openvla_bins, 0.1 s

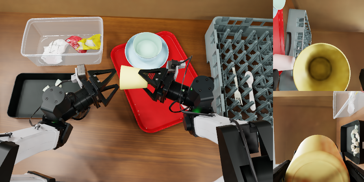R 18 -40 690, -91 -37 18, 1 42 91, 64. L -71 -33 689, 81 -53 25, 0 -43 -90, 95. Camera 817, 0 -41 -91

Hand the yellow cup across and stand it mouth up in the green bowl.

128 128 128 128 128 128 156 133 127 129 128 128 128 254
